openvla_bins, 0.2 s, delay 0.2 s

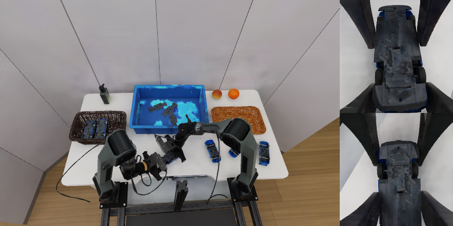R 0 226 997, -35 69 63, -55 -70 46, 44. L -46 268 1002, 61 6 79, 52 72 -46, 49. Camera 1018, 0 -55 -84

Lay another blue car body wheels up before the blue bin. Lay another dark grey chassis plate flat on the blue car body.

128 128 128 128 128 128 86 128 128 128 128 128 128 99
